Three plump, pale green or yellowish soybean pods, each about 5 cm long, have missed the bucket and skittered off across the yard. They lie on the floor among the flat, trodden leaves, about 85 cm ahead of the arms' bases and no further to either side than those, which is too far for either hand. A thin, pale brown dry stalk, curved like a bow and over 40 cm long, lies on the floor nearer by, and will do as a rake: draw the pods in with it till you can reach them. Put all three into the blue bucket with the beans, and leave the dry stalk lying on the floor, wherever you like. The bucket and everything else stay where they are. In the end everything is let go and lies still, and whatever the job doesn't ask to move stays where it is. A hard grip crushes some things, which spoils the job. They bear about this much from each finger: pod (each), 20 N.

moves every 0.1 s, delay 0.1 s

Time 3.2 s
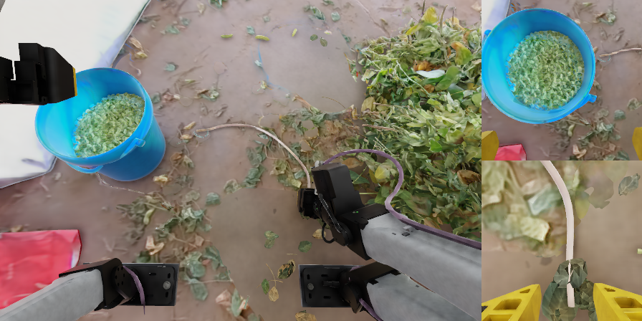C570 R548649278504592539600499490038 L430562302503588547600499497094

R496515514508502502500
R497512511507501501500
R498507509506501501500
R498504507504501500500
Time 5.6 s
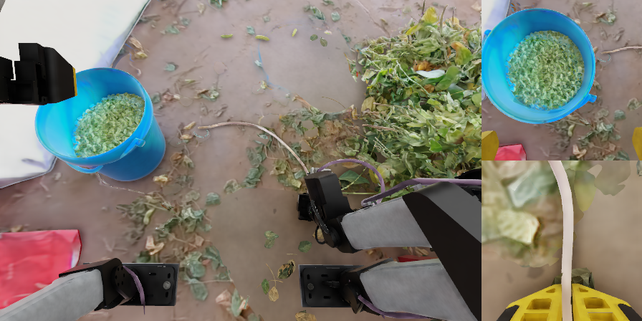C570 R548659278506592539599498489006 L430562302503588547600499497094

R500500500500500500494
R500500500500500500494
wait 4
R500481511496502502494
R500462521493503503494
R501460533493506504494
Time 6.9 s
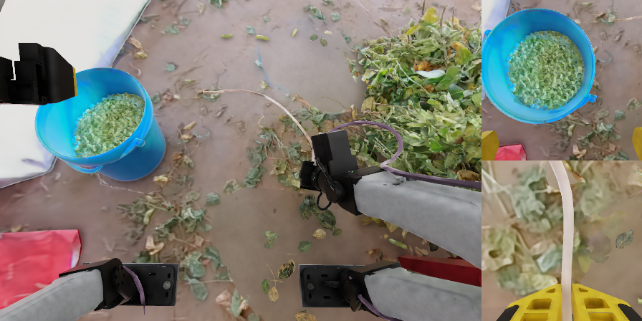C570 R549645294507593536598500480006 L430562302503588547600499497094

R505499537495509502494
R507499541497510502494
R508498542498510502494
R509499542499510502494
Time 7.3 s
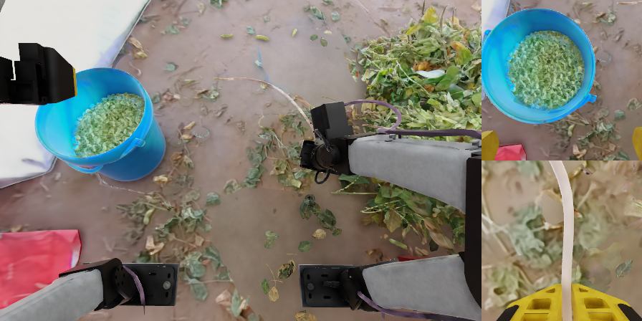C570 R550644307510595531596499472006 L430562302503588547600499497094

R512500541499510502494
R514501541498510501494
R515501541498510501494
R516502541498509501494
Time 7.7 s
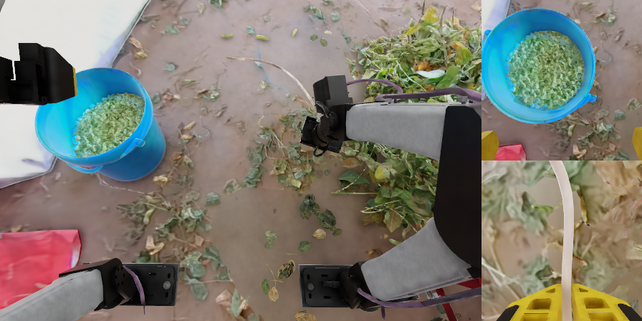C570 R553643321511595530593500463006 L430562302503588547600499497094

R518502539498509500494
R519503538498509500494
R520504538498510500494
R522505538498510500494
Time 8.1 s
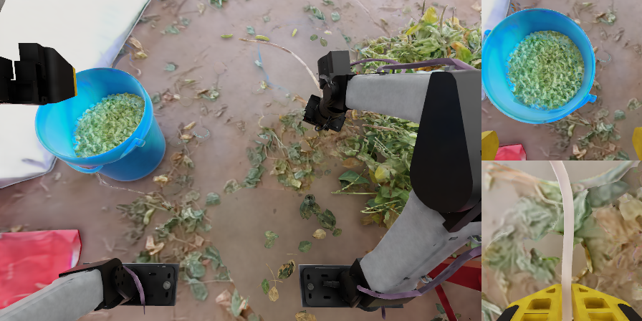C570 R557642335513595529589501455006 L430562302503588547600499497094

R523505537498510500494
R524507536498510500494
R524508535498510500494
R523510533497509499494
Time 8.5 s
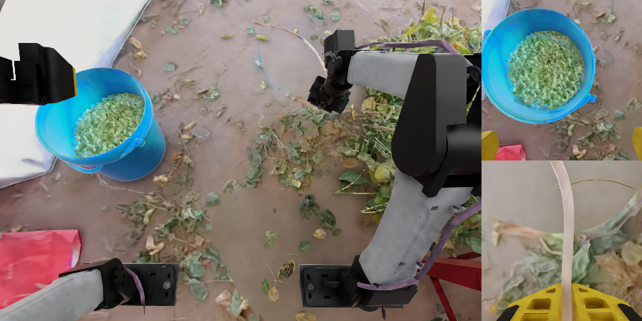C570 R563642349515595528585502447006 L430562302503588547600499497094

R518510521497507499494
R517511515497506499494
R516512511497505500494
R516512515498505500494
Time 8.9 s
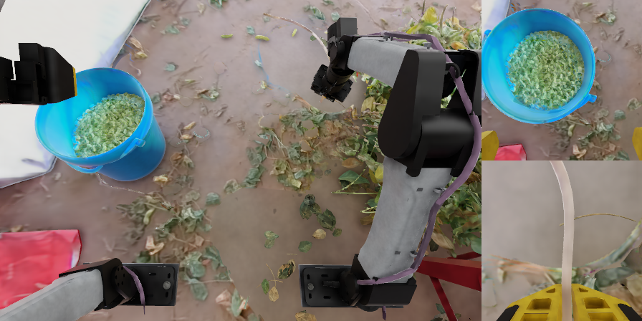C570 R567643358517595526582501443006 L430562302503588547600499497094

R517513514499505499494
R515512510499504499494
R513511508499503499494
R512510508499503499494
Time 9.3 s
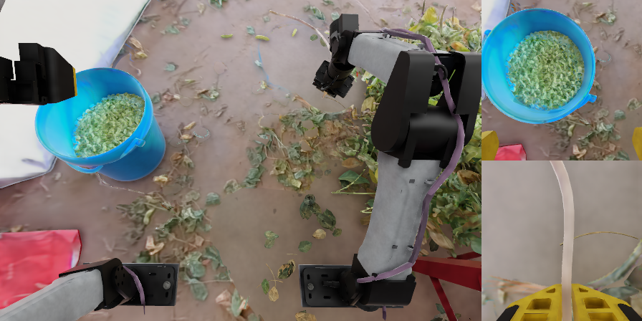C570 R569645362518595526580501440006 L430562302503588547600499497094

R512509509499503499494
R512510509499504500494
R512510507499503500494
R511510504499503500494
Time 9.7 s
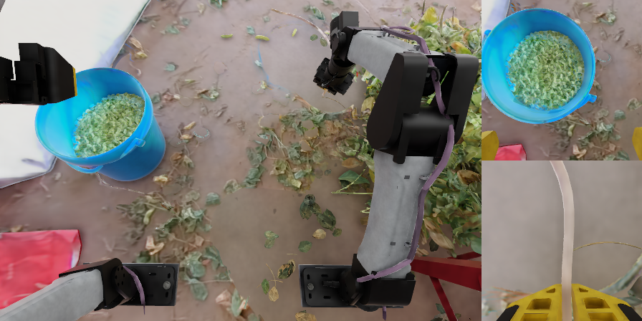C570 R570645365519595525579501439006 L430562302503588547600499497094

R510510501
R508509501
R508508502
R508508502
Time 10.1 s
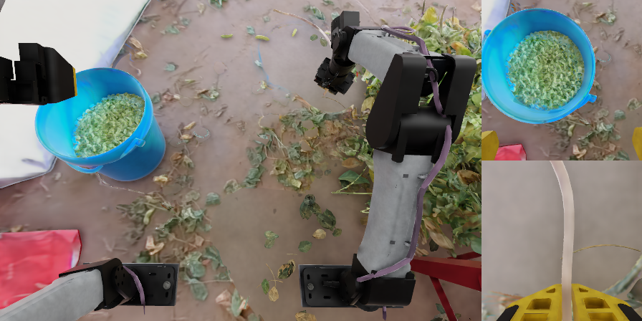C570 R571646365519595525579500438006 L430562302503588547600499497094

R508508502
R507507501
R505505501
R502500503
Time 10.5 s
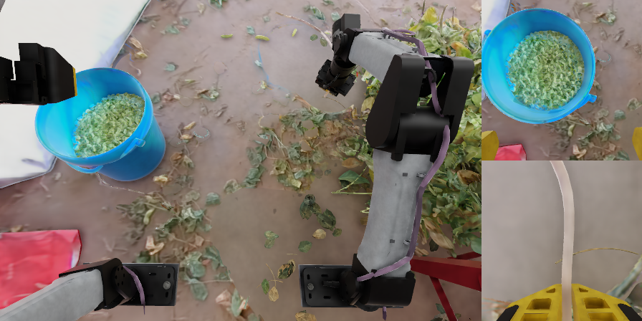C570 R573648365519595523578500437006 L430562302503588547600499497094

R500498504
R499498503
hold
hold
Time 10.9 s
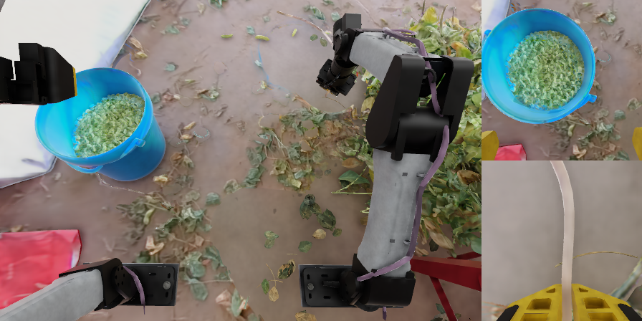C570 R573648366519595524578500437006 L430562302503588547600499497094

hold
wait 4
R500507499498500500494
R500514499497500500494
R501520499496500500494
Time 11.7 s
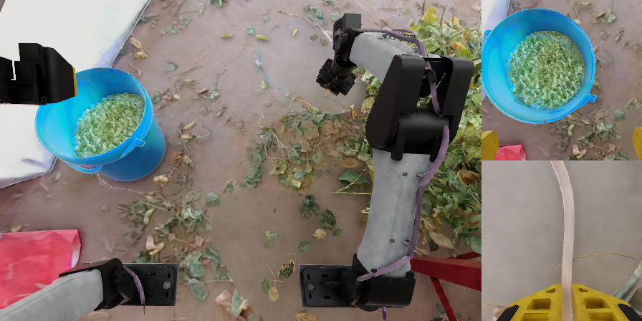C570 R573648366520595524578500437006 L430562302503588547600499497094

R501523499495501500494
R499519498495501500494
R497515498495500500494
R492511492495500500494
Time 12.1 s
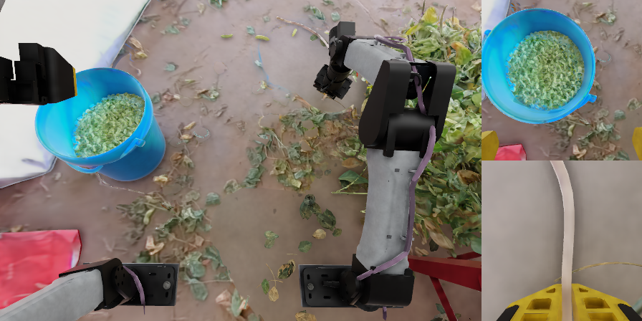C570 R574655367520596522577499436006 L430562302503588547600499497094

R488509488495499500494
R482508484494499500494
R476507481493498500494
R470505477492497501494
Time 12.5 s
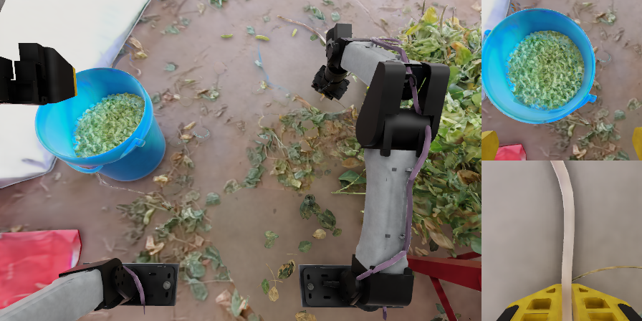C570 R573656368521595523576499435006 L430562302503588547600499497094

R465503474491496502494
R461500472490495502494
R459496475491495503494
R458494477491495503494
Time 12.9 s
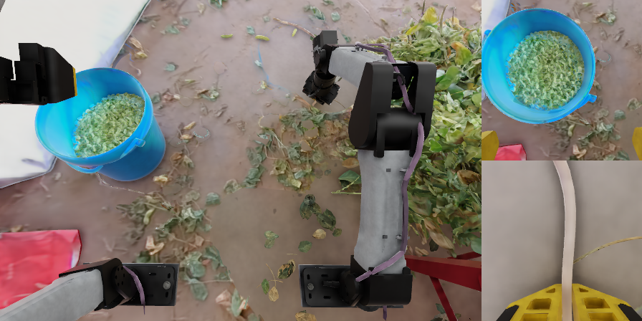C570 R566659365523595520576495435006 L430562302503588547600499497094

R457493478492495503494
R457493479492496503494
R457493480492496504494
R460493482492496504494
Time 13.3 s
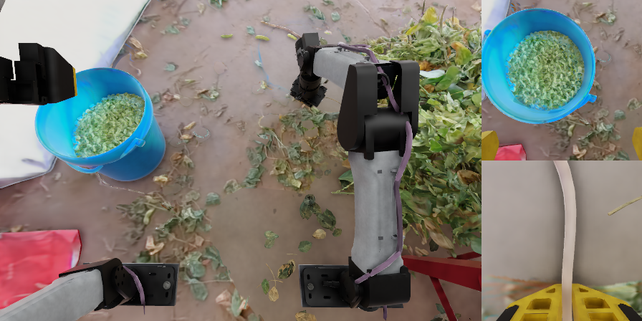C570 R556659362523596518577493437006 L430562302503588547600499497094

R462493485492496504494
R465494487492495503494
R468496490493496503494
R473501491494497502494
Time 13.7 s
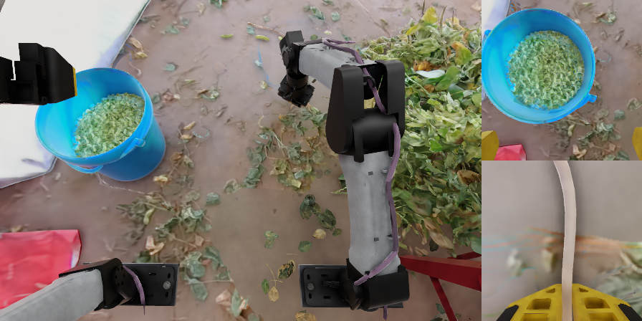C570 R545657361521596516579493440006 L430562302503588547600499497094

R477504491493498502494
R484505490494498502494
R484503492494498502494
R485502491494497501494
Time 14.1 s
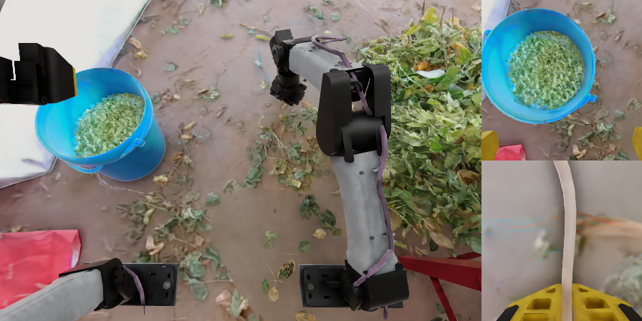C570 R540657361520597515580492441006 L430562302503588547600499497094

R483503492494497501494
R485504490494497501494
R486504490494496501494
R487503490494495501494
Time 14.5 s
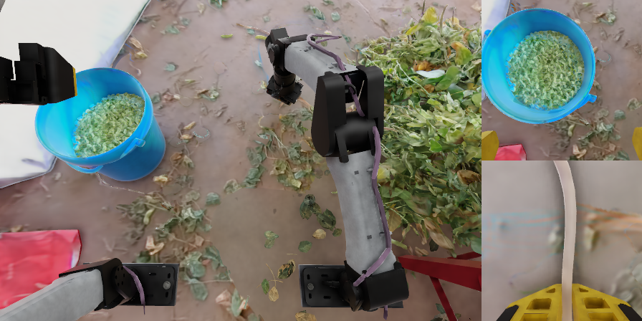C570 R538656362520597515581492442006 L430562302503588547600499497094

R485504491493494501494
R485504490493494501494
R487504489493494501494
R491504487493495501494
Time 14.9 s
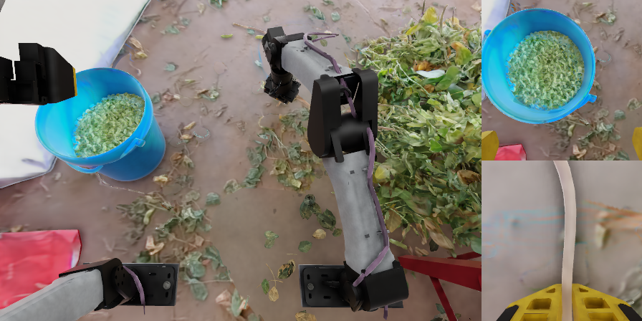C570 R536656363520597515581492442006 L430562302503588547600499497094

R493504487494495501494
R493505487494495501494
R493505487494495501494
R493504488494496501494
R494504488494496501494
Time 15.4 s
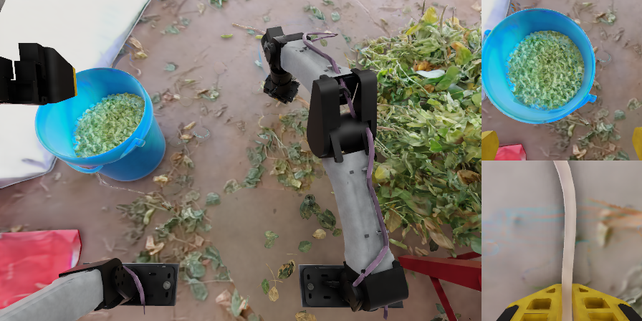C570 R535656363520597515582492443006 L430562302503588547600499497094

R494504488494496500494
R495504489494497500494
R496504490495497500494
R499503495497499501494
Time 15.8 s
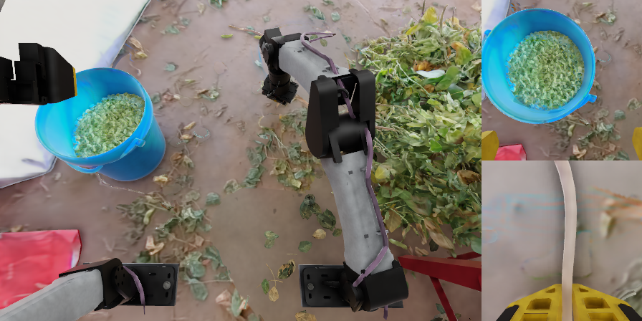C570 R534656361519597512584490446006 L430562302503588547600499497094

R502503499
R503503500
R503503500
R503503501
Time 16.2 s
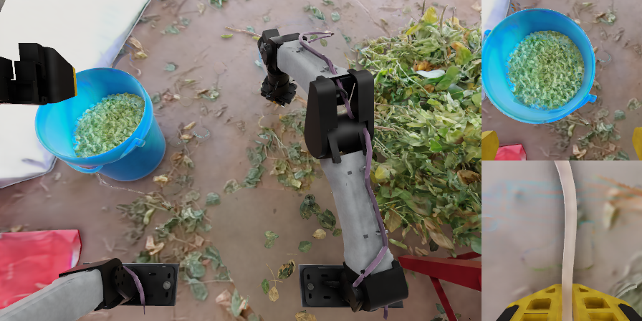C570 R533656360519598511584489447006 L430562302503588547600499497094

R503503501
R503502501
R503502501
R503501501
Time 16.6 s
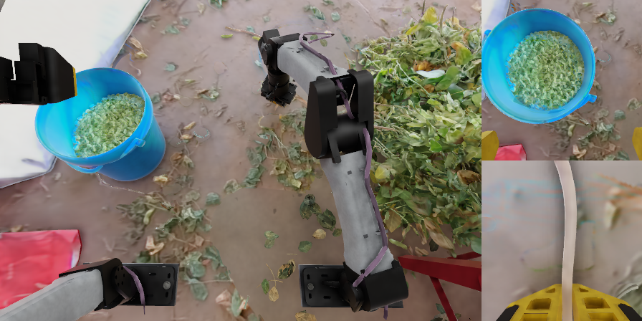C570 R533657360518598510584490447006 L430562302503588547600499497094

R502501501
hold
hold
hold
R501499501
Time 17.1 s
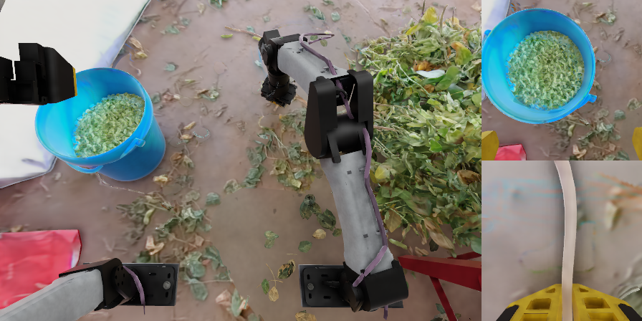C570 R533658360518598510584490447006 L430562302503588547600499497094

R501498501
R501498501
R502498500500494499494
R502498499498487500494
R505498494498483499494
R506496490497481500494
R503493486497481500494
R503492487498484501494
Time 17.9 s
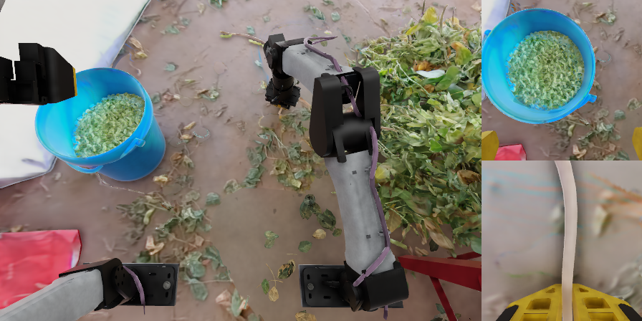C570 R536659357519598508589487457007 L430562302503588547600499497094

R503492488499486501494
R504493488500488501494
R504493488500489501494
R506493488500490501494
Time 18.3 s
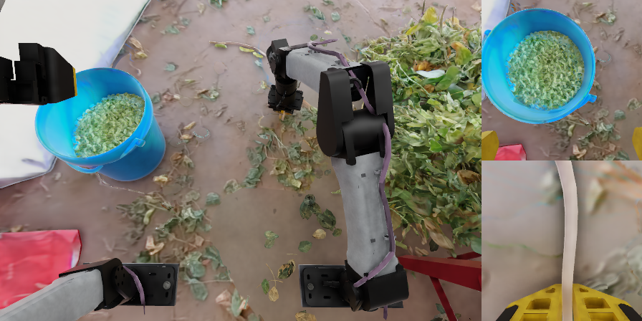C570 R537659352518598507594485469007 L430562302503588547600499497094

R506493487500490500494
R507493485500491500494
R508493484501491500494
R508493483501492499494
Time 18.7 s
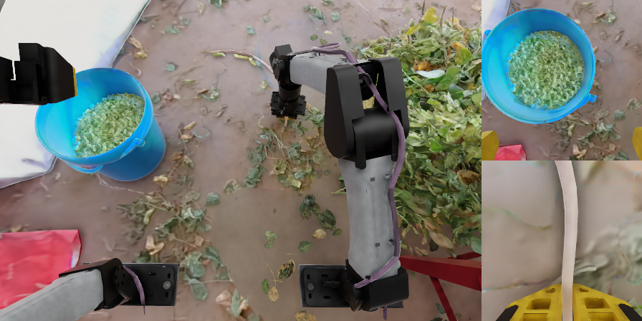C570 R539659346517598506596485478007 L430562302503588547600499497094

R509492482501493499494
R509492483501493499494
R509492481501493499494
R510492480501494499494
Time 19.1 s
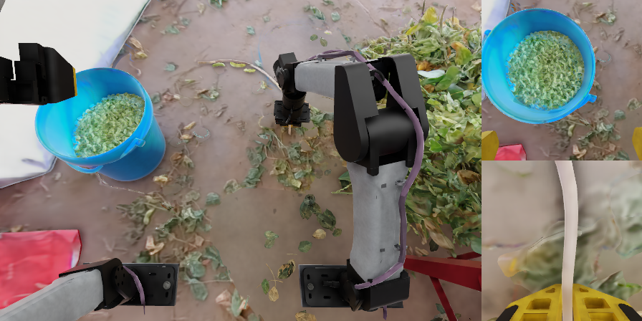C570 R541659339517599504598484486007 L430562302503588547600499497094

R509492479502494499494
R509492478502494498494
R508492477502495498494
R507492477502495498494
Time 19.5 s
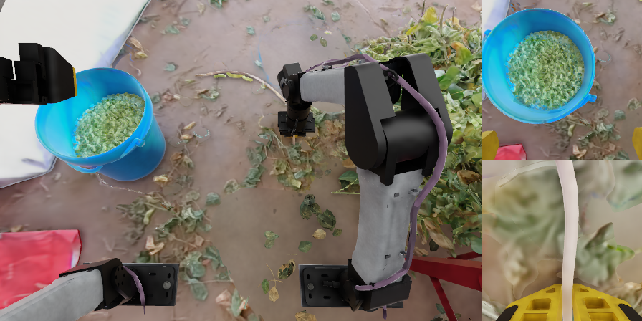C570 R543659329517599502598483492007 L430562302503588547600499497094

R506492476503496498494
R506492475503496498494
R506492474504497498494
R505491475504497498494
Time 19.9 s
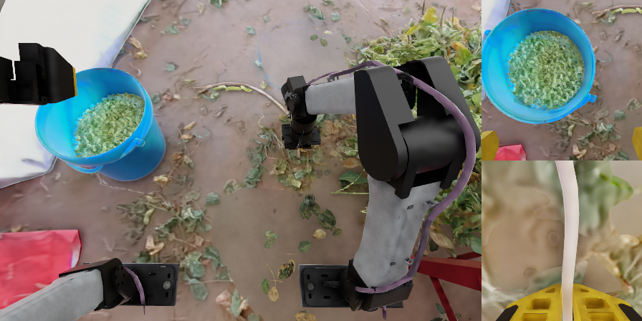C570 R545659319518598499598482496007 L430562302503588547600499497094

R502491474504498497494
R500491474504498497494
R498491472505498497494
R498491471505499497494
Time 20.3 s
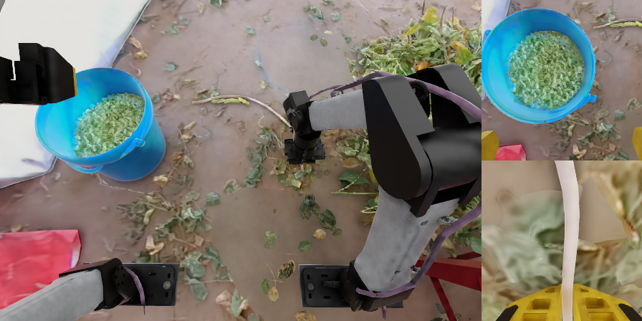C570 R546659307519598497598481499007 L430562302503588547600499497094

R498491470505500497494
R497492472506501497494
R496491472506503497494
R495492472506504498494
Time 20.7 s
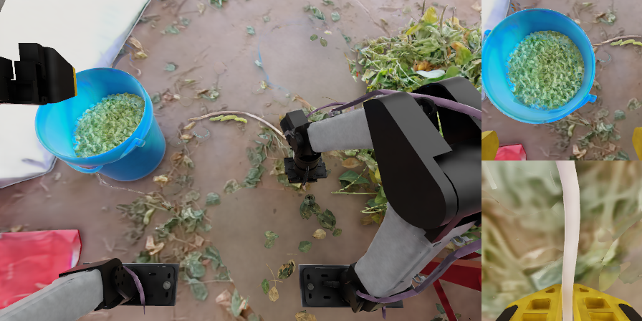C570 R545659293521598494598479502007 L430562303503588547600499497094

R495491476507505498494
R494492479507505498494
R493492483508505498494
R493492486508505499494
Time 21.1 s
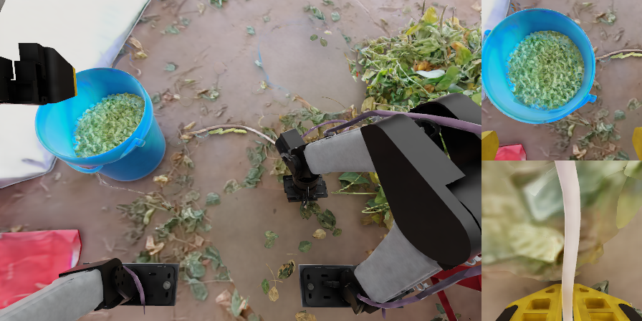C570 R544659280524597491597476501007 L430562303503588547600499497094

R495482502508504500494
R496472519508504500494
R496462531509503501494
R496456538510503501494
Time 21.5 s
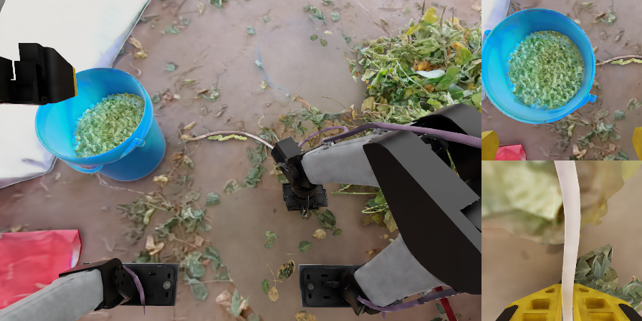C570 R543656276525596489597475501007 L430562303503588547600499497094

R498465530509502501494
R501477519508502500494
R501487511506501499494
R501489511507501500494
